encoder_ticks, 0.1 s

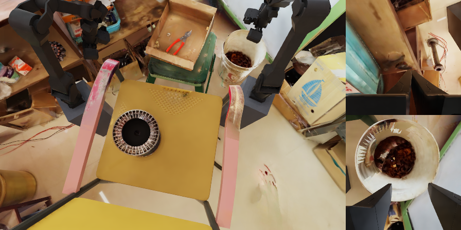R joints -68 112 59 -28 0 -70, 347 -444 34, 16 -2 -99, 88 -45 15, 45. L joints 38 108 54 -45 -23 59, 267 370 50, 1 41 -91, -99 -13 -7, 0. Camera -294 -11 903, 25 -1 -97, -3 -100 0
1270,3317,2715,1729,2049,1247,45,2485,3273,2663,1539,1791,2716,0

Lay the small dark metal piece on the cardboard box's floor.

1270,3317,2715,1729,2049,1247,45,2530,3275,2649,1558,1785,2750,0
